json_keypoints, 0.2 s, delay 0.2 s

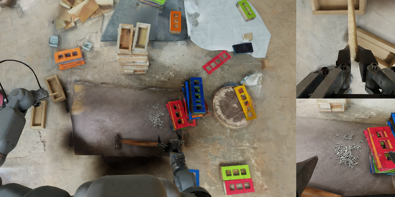R 302 -214 198, 81 13 -57, 17 -99 1, 101. L 511 517 167, 31 15 -94, -85 -39 -35, 11. Camera 126 -3 1387, 30 -8 -95, -2 -100 8
{"right": {"points": [204.3, -229.4, 265.9, 291.6, -153.8, 196.9, 311.9, -273.5, 198.3]}, "left": {"points": [473.2, 498.9, 280.1, 497.5, 510.7, 162.1, 523.8, 522.6, 172.8]}}

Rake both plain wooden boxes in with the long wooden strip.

{"left": {"points": [463.0, 486.3, 271.2, 496.9, 494.3, 155.9, 513.1, 503.6, 163.0]}}
